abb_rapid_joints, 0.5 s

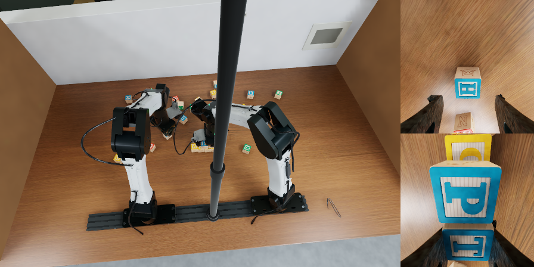R joints 38 113 78 -54 0 -51, 281 -25 59, 0 0 -100, 100 -1 0, 30. L joints -11 115 81 -55 0 38, 365 181 55, 0 -1 -100, -75 -67 0, 55. Camera -172 47 920, 51 -2 -86, -8 -100 -2
T_ROB_R: MoveAbsJ [38.5,113.1,77.5,-54.2,-0.1,-51.2], vmax, fine, tool0;
T_ROB_R: g_MoveTo 29.6;
T_ROB_L: MoveAbsJ [-10.6,115.0,81.0,-55.4,0.2,38.2], vmax, fine, tool0;
T_ROB_L: g_MoveTo 55.0;

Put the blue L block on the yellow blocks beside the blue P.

T_ROB_R: MoveAbsJ [38.9,113.3,77.4,-53.9,0.0,-50.2], vmax, fine, tool0;
T_ROB_R: g_MoveTo 15.3;
T_ROB_L: MoveAbsJ [-10.6,117.2,78.3,-50.6,0.2,38.5], vmax, fine, tool0;
T_ROB_L: g_MoveTo 54.4;
